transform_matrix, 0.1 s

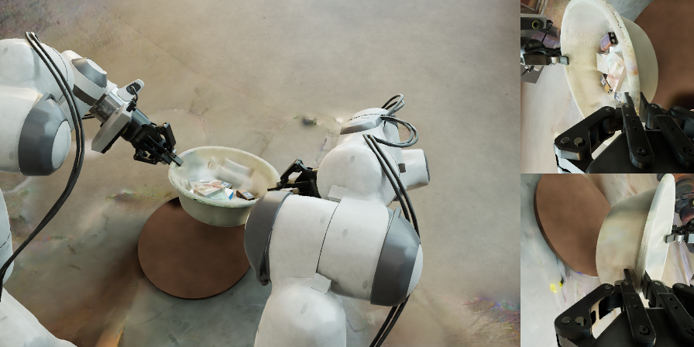R 529 -36 158, -24 86 -45, 34 51 79, 16. L 507 212 163, -8 -82 -57, -41 55 -73, 12. Camera -73 -260 1145, 53 23 -82, 40 -92 0
right matrix: -0.910 0.337 -0.240 0.529 -0.037 0.511 0.859 -0.036 0.412 0.791 -0.453 0.158; gripper: 0.016
left matrix: -0.909 -0.409 -0.078 0.507 -0.178 0.550 -0.816 0.212 0.377 -0.728 -0.573 0.163; gripper: 0.012

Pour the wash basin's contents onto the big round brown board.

right matrix: -0.830 0.475 -0.291 0.477 0.003 0.526 0.851 -0.030 0.557 0.706 -0.438 0.169; gripper: 0.000
left matrix: -0.846 -0.507 -0.167 0.461 -0.168 0.550 -0.818 0.221 0.507 -0.664 -0.550 0.173; gripper: 0.000
